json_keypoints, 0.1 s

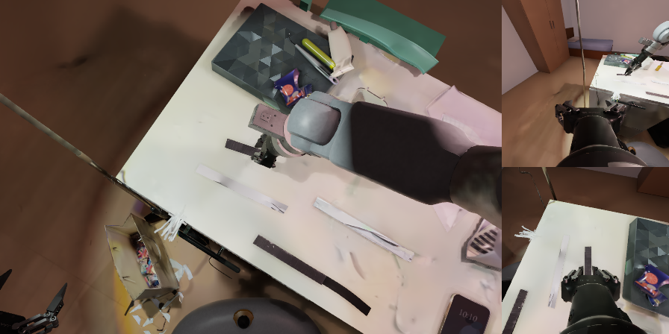R 547 -52 12, 14 32 -94, 93 -37 1, 25. L 297 343 155, 77 -21 -60, -27 -96 -1, 102. Camera 303 -30 890, 23 -1 -97, -5 -100 0
{"right": {"points": [530.3, -90.8, 124.2, 525.5, -43.9, 11.5, 567.7, -60.6, 11.9]}, "left": {"points": [204.3, 368.0, 227.6, 280.3, 284.2, 154.8, 313.0, 401.5, 155.6]}}

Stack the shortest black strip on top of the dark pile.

{"right": {"points": [531.0, -93.4, 123.6, 528.8, -48.6, 10.6, 565.7, -63.3, 11.0]}}
